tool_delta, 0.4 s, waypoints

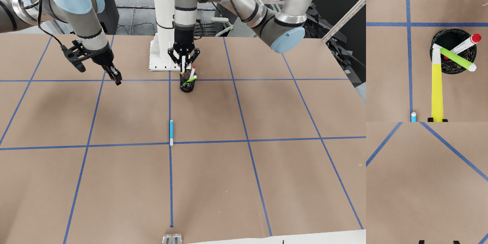R -266 507 426, -1 100 0, -69 -1 73, 40. L 25 488 483, 2 96 -28, 100 0 6, 15. Camera 703, 5 91 42, 100 -5 0

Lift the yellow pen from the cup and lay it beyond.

R500501500500500500501 L493501482494506478485
